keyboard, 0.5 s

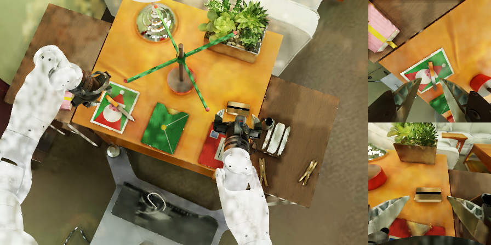R 179 1292 312, 13 65 75, 98 0 -17, 99. L -266 1258 368, 23 97 1, 77 -19 61, 43. Camera 1336, 0 98 22, 100 0 0

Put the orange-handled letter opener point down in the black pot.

R> x1 L> d1 f11 w9 k5 q5 j4 x1
